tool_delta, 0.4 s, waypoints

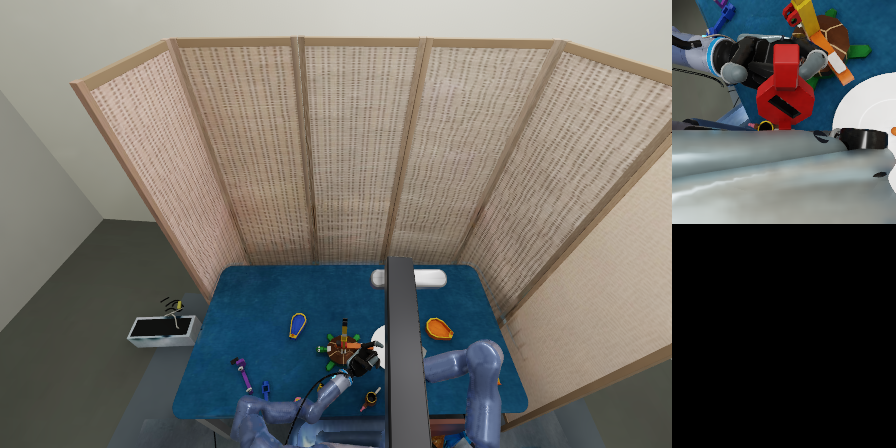R 219 1086 384, -62 78 -5, 44 40 80, 17, tips -32 87 128, -30 127 130, -28 83 92, -42 84 79, -72 97 93. L 149 1086 402, 62 -79 5, 44 39 81, 50, tips 19 75 127, 16 144 128, 15 85 84, 29 85 71, 58 99 87. Camera 1302, 0 72 70, 100 0 0

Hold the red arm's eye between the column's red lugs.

R500500500500500500483t500500500i500500500 L499488494500501500507t500500500i500499500
